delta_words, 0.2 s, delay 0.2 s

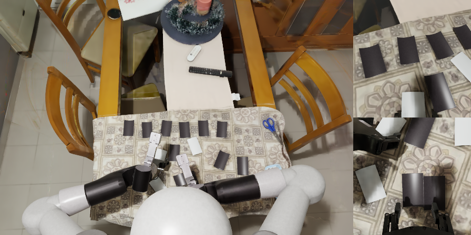R 34 1175 178, -15 94 32, 95 5 31, 57. L -81 1207 301, 19 84 50, 97 -6 -25, 61. Camera 1243, 0 92 38, 100 0 0

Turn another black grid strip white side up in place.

R left 9 down 8 ccw 1 tipright 3 open 1 L left 2 up 12 near 4 tipnear 1 ccw 1 tipright 7 open 9
